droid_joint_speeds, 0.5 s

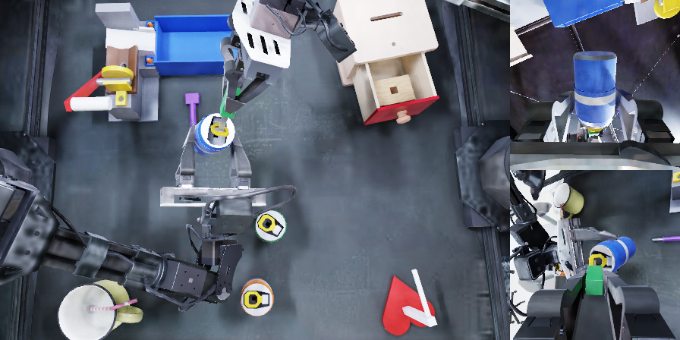R joints -25 20 -22 40 86 156, 73 31 256, -55 33 -77, 83 8 -56, 17. L joints -23 36 9 77 108 -116, 50 63 172, 100 -3 8, 0 94 33, 51. Camera -108 3 744, 18 0 -98, -2 -100 0

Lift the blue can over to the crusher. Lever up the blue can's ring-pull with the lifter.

[0.00, -0.02, 0.00, -0.05, -0.01, 0.01, 1.00, 0.00, 0.00, 0.00, 0.00, 0.00, 0.00, 0.84]
